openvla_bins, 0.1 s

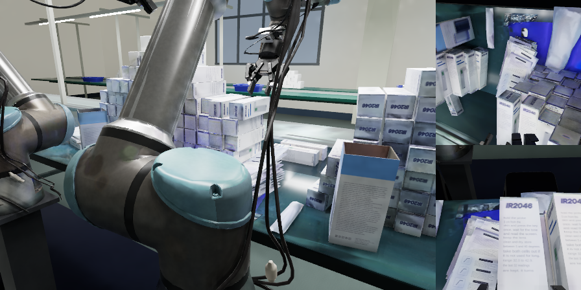R 127 -166 864, -33 92 -20, -81 -17 56, 53. L -164 -335 678, 61 72 32, -72 34 60, 5. Camera 347, 0 -96 -29

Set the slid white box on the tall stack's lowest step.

130 119 124 136 130 123 154 128 128 128 128 128 128 17
